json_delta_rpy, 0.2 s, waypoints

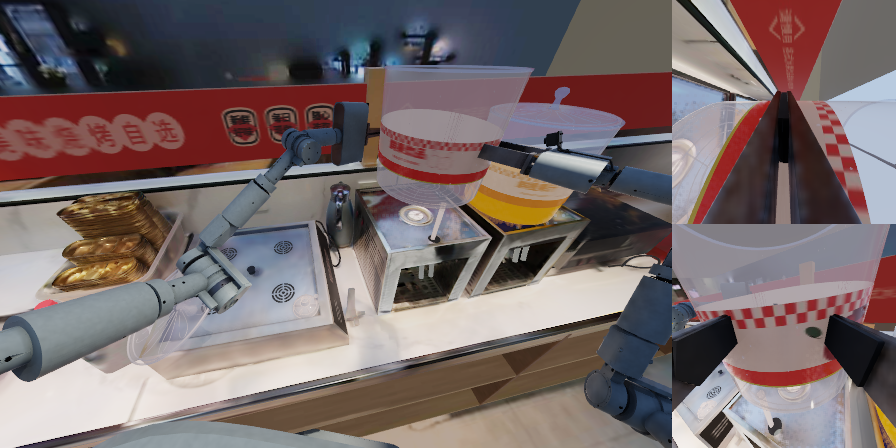R 624 -267 566, 68 73 -3, 72 -67 -15, 85. L 805 -21 548, 72 -69 -11, 10 -6 99, 0. Base. Head 9 38. Camera 70 10 755, 78 12 -62, 15 -99 -1

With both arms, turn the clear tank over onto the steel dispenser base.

{"right": {"position": {"x": 0.5, "y": -0.4, "z": -12.8}, "rotation": {"roll": 0.1, "pitch": 0.2, "yaw": 0.0}, "grip": 0.95}, "left": {"position": {"x": 0.0, "y": 0.1, "z": -12.2}, "rotation": {"roll": 2.0, "pitch": 2.4, "yaw": 0.1}}, "head": {"pan": 0.0, "tilt": -0.1}}
